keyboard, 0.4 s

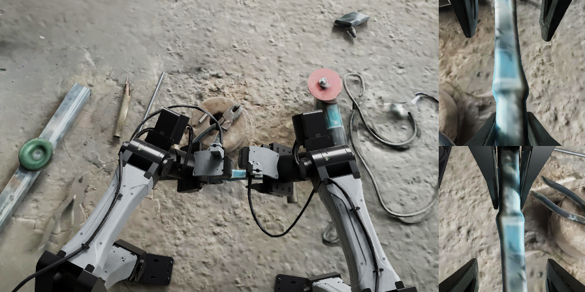R 72 858 180, -67 74 5, 6 -1 100, 55. L -5 884 182, 70 71 -7, -3 -6 -100, 23. Camera 1049, 0 96 27, 100 0 0

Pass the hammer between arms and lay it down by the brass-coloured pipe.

R> d3 r8 L> a6 r9 w2 i1 l1 x23
